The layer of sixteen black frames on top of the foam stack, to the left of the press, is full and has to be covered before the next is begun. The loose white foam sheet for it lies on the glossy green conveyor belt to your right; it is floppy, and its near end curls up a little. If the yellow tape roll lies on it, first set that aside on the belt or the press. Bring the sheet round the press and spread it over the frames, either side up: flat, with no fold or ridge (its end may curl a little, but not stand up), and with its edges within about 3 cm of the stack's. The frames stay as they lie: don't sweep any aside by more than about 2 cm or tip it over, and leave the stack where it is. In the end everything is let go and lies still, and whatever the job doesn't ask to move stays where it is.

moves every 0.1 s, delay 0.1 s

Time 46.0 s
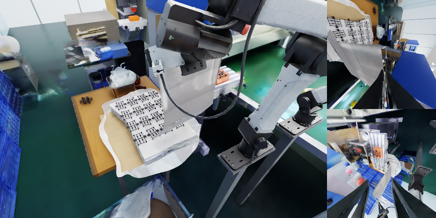C541 R615551406448579533538556426049 L505549361467549581473413542006

L452486506505501509494
L463488505504501507494
L463488509505500507494
L462485513506500507494
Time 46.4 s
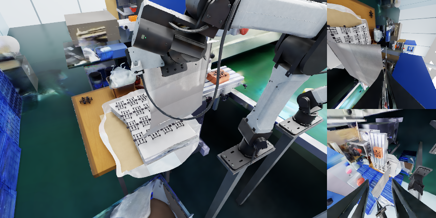C541 R615550406448579533537556426049 L494550362466547582476412540006

L455484519506501508494
L463486513505500507494
L467487519506500507494
L470485526507500508494
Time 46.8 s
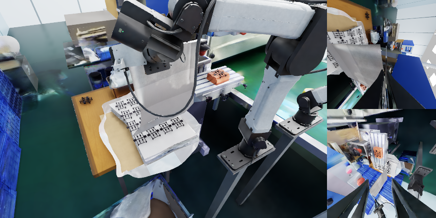C541 R615550406448579533537556426049 L484550367466543584478410537006

L467485535508500508494
L472490525507499506494
L469493524506498505494
L467493526506498506494
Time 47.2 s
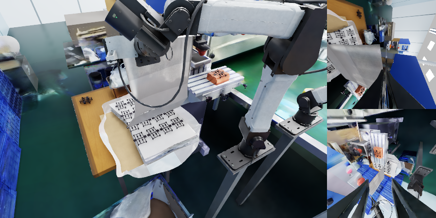C541 R615550407448579533537556426049 L479548377467536587483407532006

L463493533506498507494
L470494526505498506494
L469493525505497506494
L468491526505496507494
